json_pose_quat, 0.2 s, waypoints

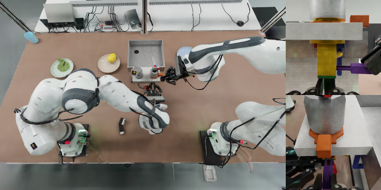R 338 -114 205, 0 76 -65, 100 1 2, 15. L 333 -45 167, 100 3 6, 3 -100 0, 10. Camera -54 20 937, 35 1 -94, -1 -100 -1
{"right": {"position": [0.338, -0.114, 0.205], "rotation": [0.290, -0.636, -0.649, -0.299], "gripper": 0.015}, "left": {"position": [0.333, -0.045, 0.167], "rotation": [0.012, -0.686, -0.012, -0.728], "gripper": 0.010}}

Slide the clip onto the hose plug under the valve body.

{"right": {"position": [0.336, -0.102, 0.207], "rotation": [0.291, -0.633, -0.652, -0.298], "gripper": 0.000}, "left": {"position": [0.333, -0.047, 0.170], "rotation": [0.008, -0.682, -0.009, -0.731], "gripper": 0.000}}
